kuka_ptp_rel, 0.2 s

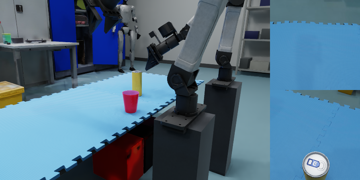R joints 19 84 34 16 -5 -4, 353 -118 158, 76 35 -55, 42 -91 1, 74. L joints 0 71 73 -40 1 -1, 340 249 345, 78 -1 -63, 1 -100 3, 74. Camera -213 830 357, 54 -79 -28, -82 -57 0

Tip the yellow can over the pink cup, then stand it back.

R: PTP_REL {A1 -0.07, A2 0.09, A3 0.08, A4 0.00, A5 -0.08, A6 -0.04}
R: GRIP(73.9)
